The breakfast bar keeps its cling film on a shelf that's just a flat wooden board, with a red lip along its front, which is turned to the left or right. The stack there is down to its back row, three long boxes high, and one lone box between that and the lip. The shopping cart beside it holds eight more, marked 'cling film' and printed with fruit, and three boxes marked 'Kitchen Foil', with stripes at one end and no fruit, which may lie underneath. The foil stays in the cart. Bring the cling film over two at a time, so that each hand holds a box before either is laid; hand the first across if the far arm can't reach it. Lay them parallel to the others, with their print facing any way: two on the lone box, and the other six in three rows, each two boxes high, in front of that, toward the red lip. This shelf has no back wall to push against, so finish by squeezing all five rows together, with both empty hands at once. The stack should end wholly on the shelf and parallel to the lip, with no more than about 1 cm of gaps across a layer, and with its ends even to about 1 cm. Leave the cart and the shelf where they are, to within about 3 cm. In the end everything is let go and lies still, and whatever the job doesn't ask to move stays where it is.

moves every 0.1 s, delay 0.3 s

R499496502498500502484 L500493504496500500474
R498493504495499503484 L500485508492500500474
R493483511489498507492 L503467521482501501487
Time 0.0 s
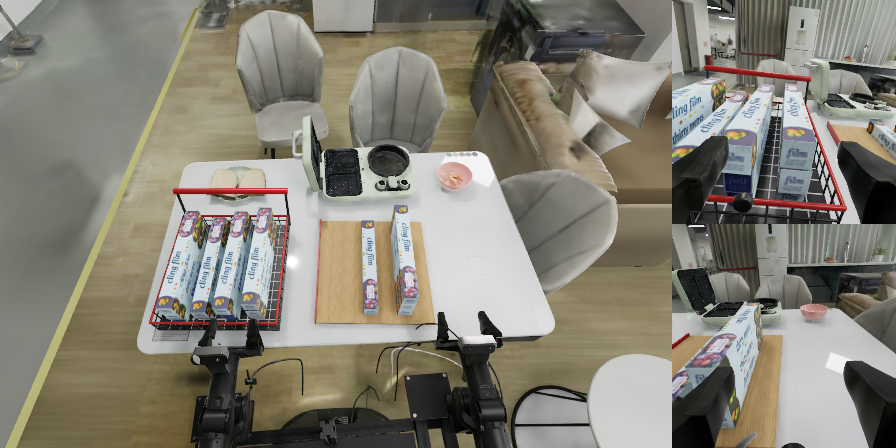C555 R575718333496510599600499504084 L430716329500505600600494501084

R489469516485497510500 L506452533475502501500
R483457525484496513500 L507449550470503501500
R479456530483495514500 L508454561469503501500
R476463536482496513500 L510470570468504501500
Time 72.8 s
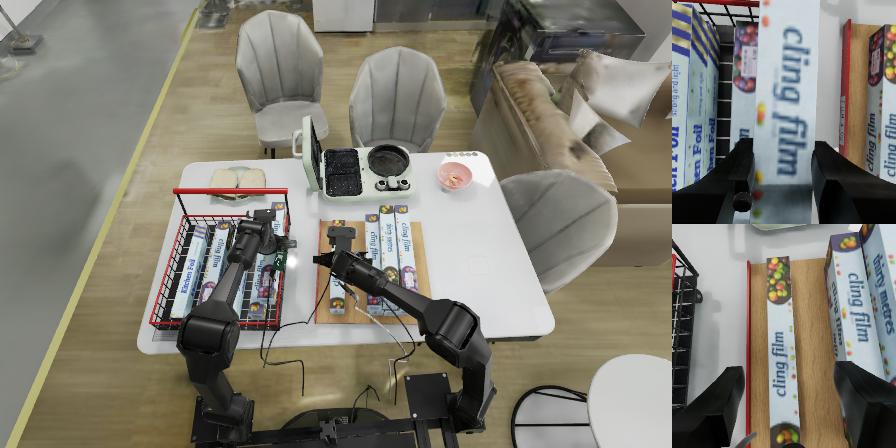C555 R502719375494582556600508498068 L450724384504593535600497498037

R569491484506498515500 L564510508503499501490
R566491481510500516500 L569514508503499501490
R554494483512502514500 L566517508503499501490
R543496487512503512500 L561517507503499501490
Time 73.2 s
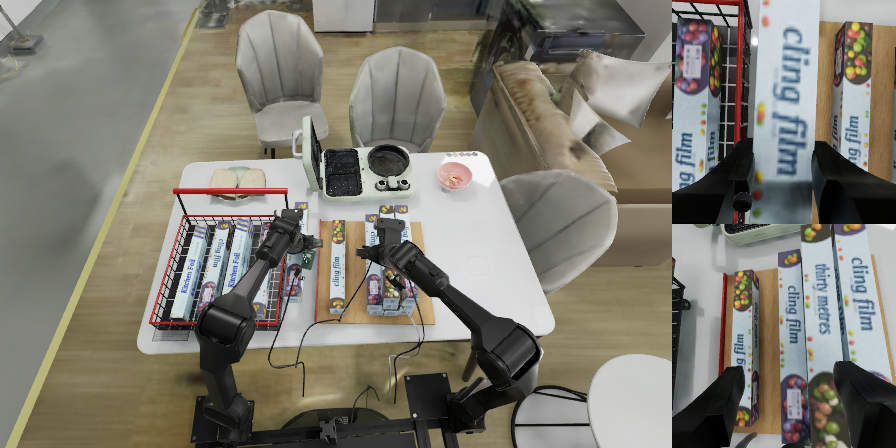C555 R529710372485582555598519500068 L469726386504594535600497498037

R523500497509502509500 L544511507503499501490
R509502504506501506500 L529504507503499502490
R499504510503501505500 L512494506504499502490
R497505512501501505500 L502487506505499502490
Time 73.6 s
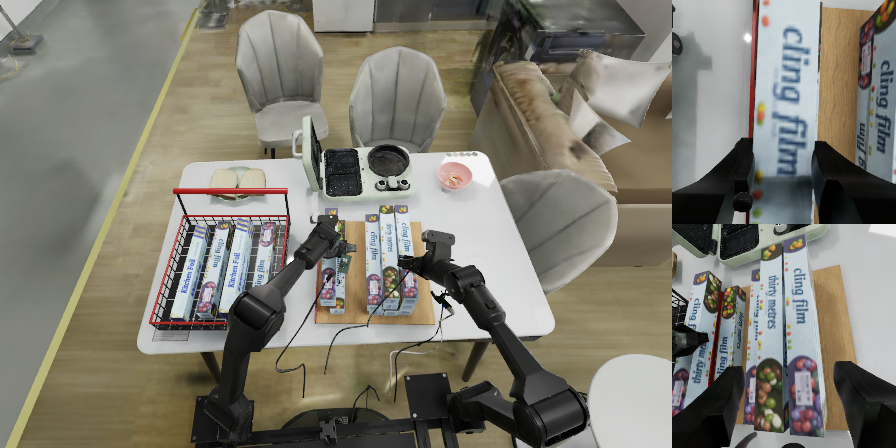C555 R550706364476573564595530500068 L492737387504594533600497497037

R495506512500502505500 L497483506505499501490
R495506512500502505500 L497481506505499501490
R495506512500502505500 L497482505505500501490
R494506512500501505500 L496483505505500501490
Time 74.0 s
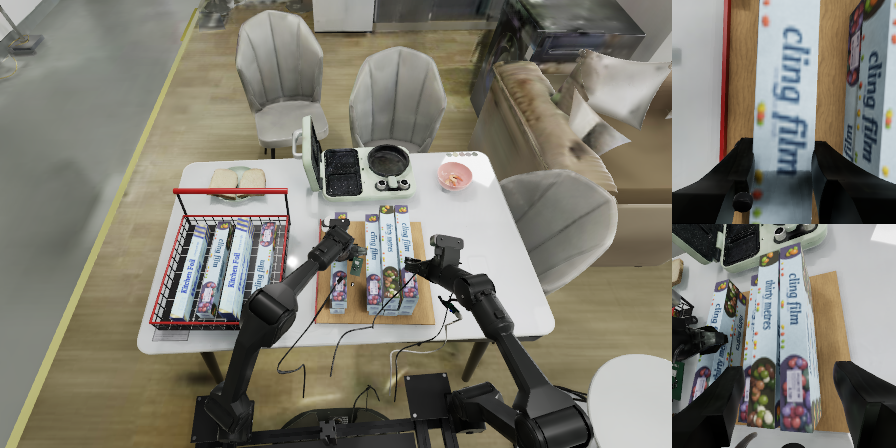C555 R552705363475571566595531502068 L497741388503595532600498498037

R495507511500501504500 L497485504504500501490
R497506508 L498486503503500500490
R499503504 L500489501
L500493500
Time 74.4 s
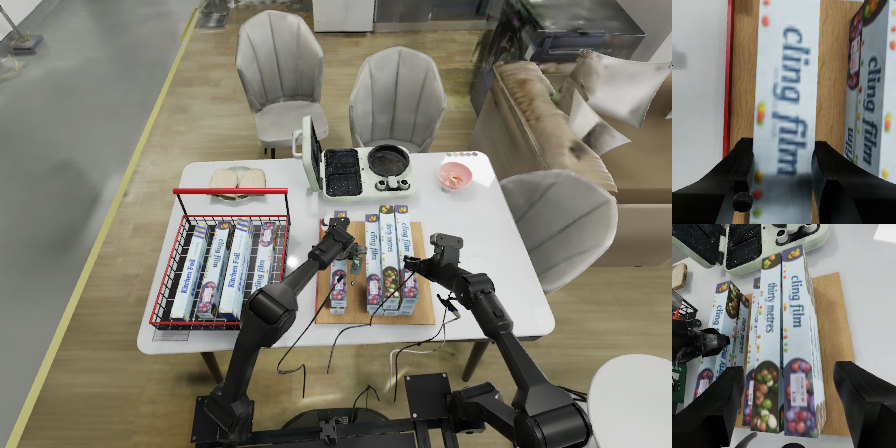C555 R551705364474570567594534502068 L497740389502594533600499498037

L500498500
hold
hold
hold
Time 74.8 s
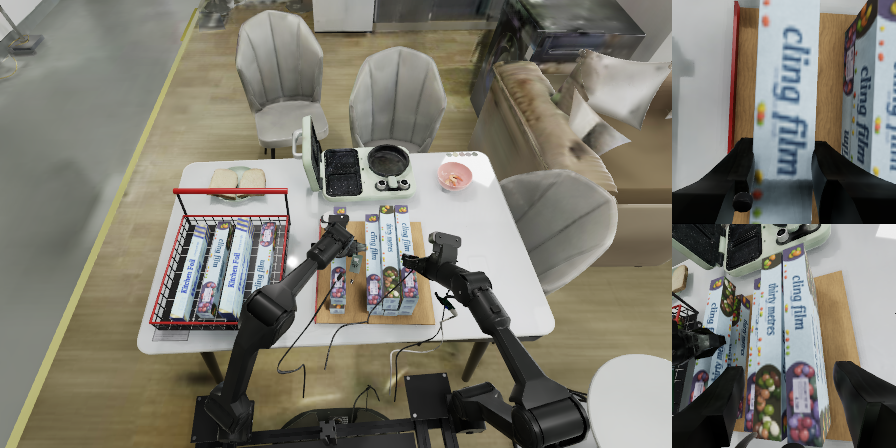C555 R550706366473569567594535501068 L497737389502593536600499498037

L500505499
L499509498
L498516498
L499520498
L500520499
L501517500
L501512501
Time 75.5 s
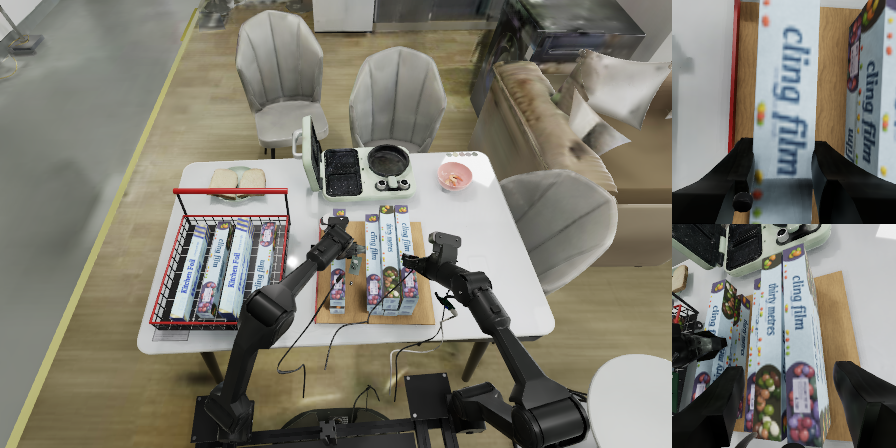C555 R550706366473569567594535501068 L496739388502594535600499498037

L501509501
L501507501500500500532
L500507500500500500532
L500506500500500501522
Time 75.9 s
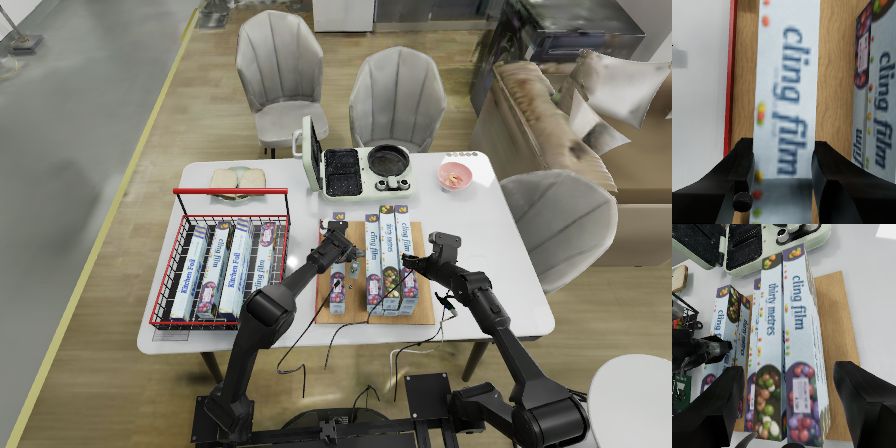C555 R550706366473569567594535501068 L496743388502593536600499498037

L500507499
L500499498
L499492498
L496482498500504501500
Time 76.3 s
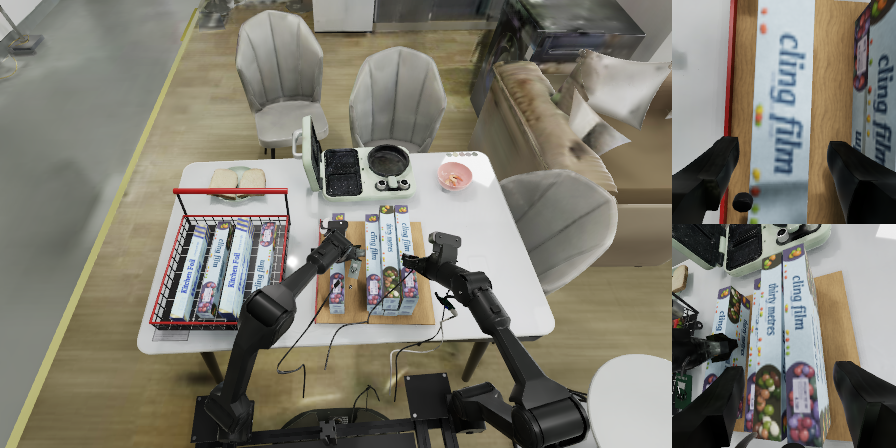C555 R550706366473569567594535501068 L496743389502593537600499498067

L494474497500509502500
L488480498500522504500
L482489498499532506500
L476500498498543509516
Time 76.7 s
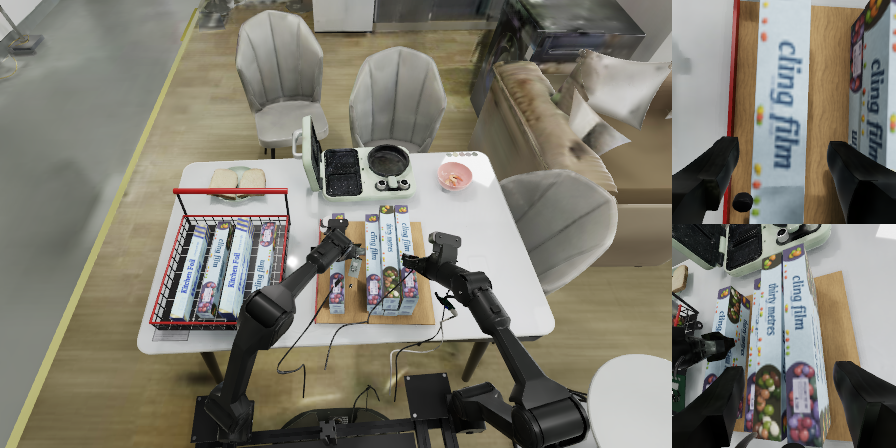C555 R550706366473569567594535501068 L496739388502593538600499496067

L474509499498549510516
L475511499498552510508
L476511498497553509500
L481516497497552508500
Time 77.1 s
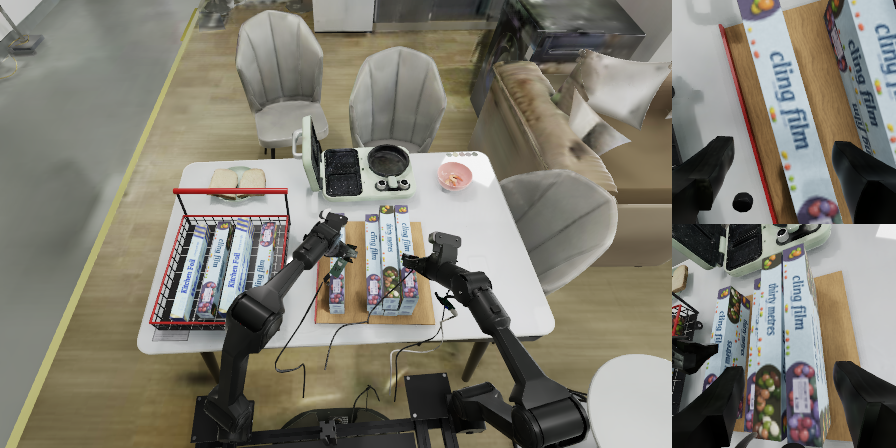C555 R550706366473569567594535501068 L490733388509593535592506460079

L485522495496552508500
L497535495496550507500
L507548495495547507500
L514554495494535504500
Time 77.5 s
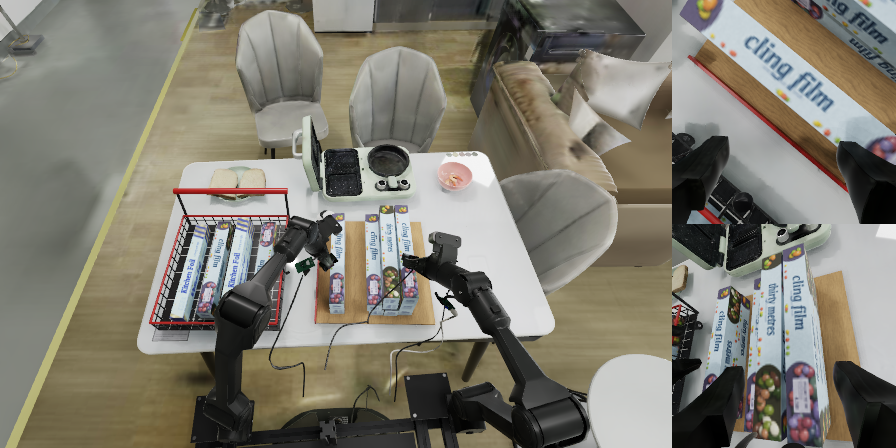C555 R550706366473569567594535501068 L482734388517595525552513416083

L518553494494524502500
L525541494495512499500
L532530495496505497500
L539519494496501496500
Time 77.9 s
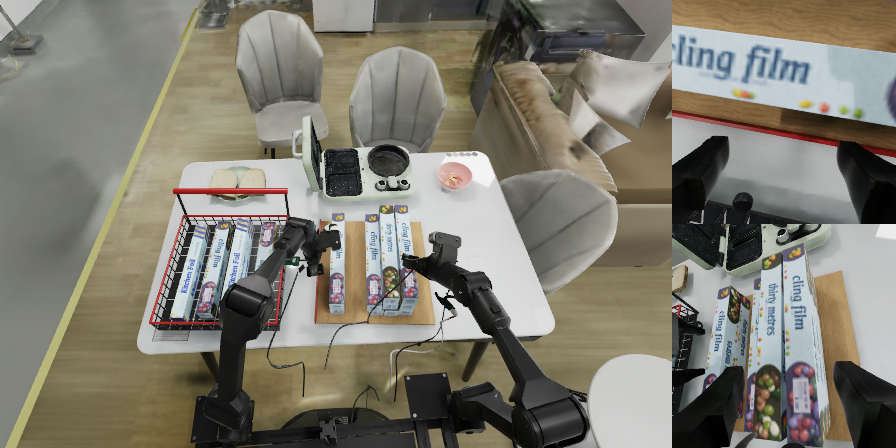C555 R550706366473569567594535501068 L481746388517597514505513401083

L543512493496499496500
L544509492495498496500
L545510489494499497500
L540510487494499498500
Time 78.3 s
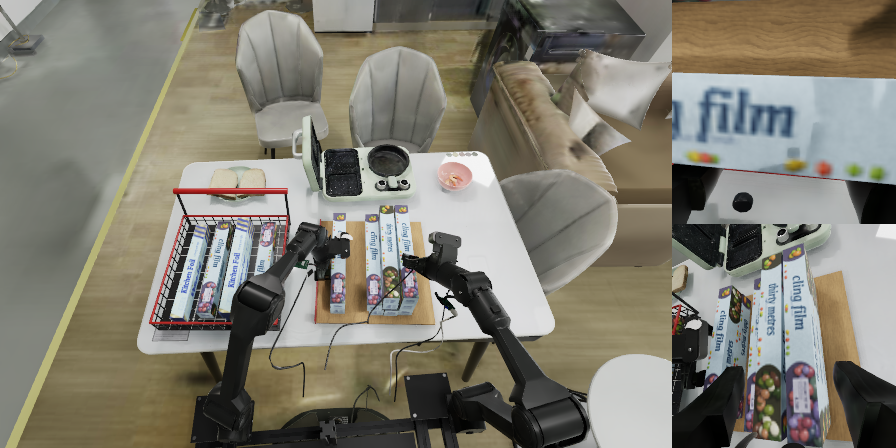C555 R550706366473569567594535501068 L489753388518598513497513401083

L534509487494499498500
L526509488494499498500
L520509489494500498500
L514508490495500498500
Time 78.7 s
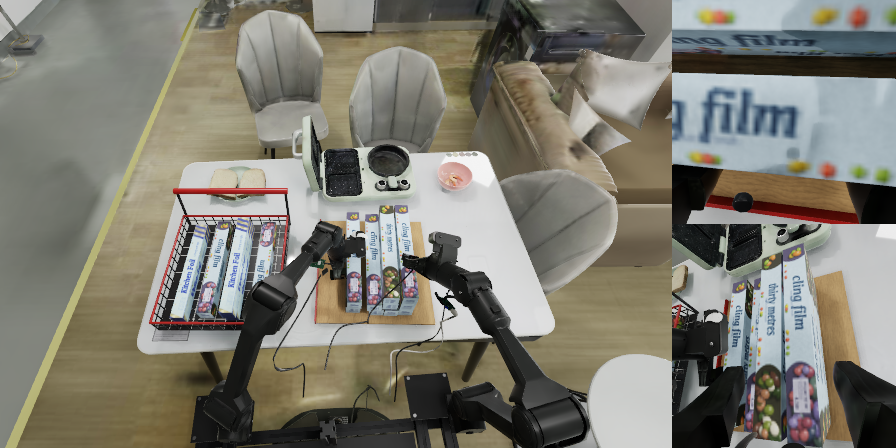C555 R550706366473569567594535501068 L501753389519597513498514401083

L512508490495499498500
L511508490495499497500
L510508490495499497500
L510508490495499497500
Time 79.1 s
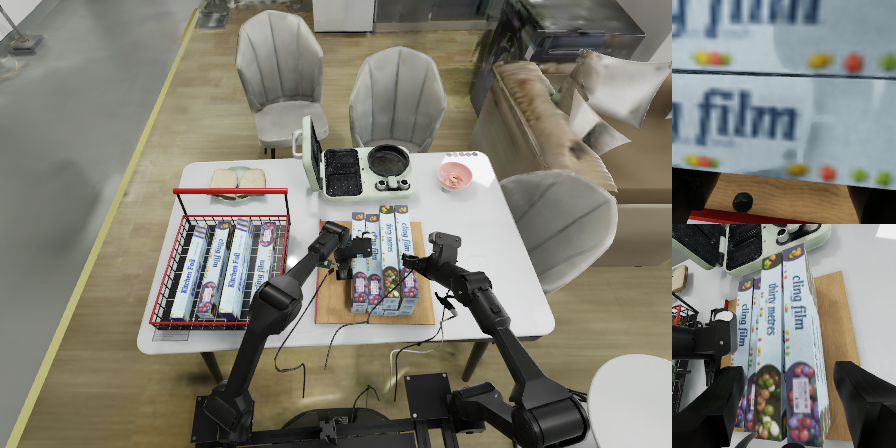C555 R550706366473569567594535501068 L504754389518598513497513401083

L510508490495499497500
L510508491495500497500
L508506492496500498500
L507505493497500499500
L506504494
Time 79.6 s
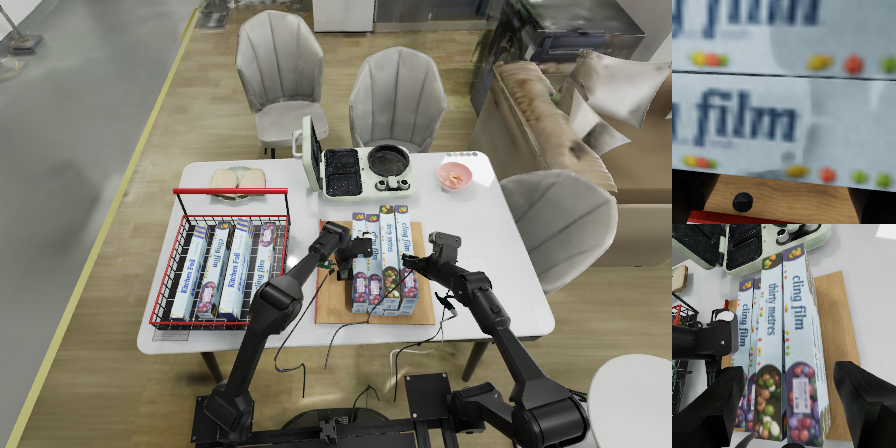C555 R550706366473569567594535501068 L505754388518598512498512401083

L505503495
L504502496
L503500497
L502499498
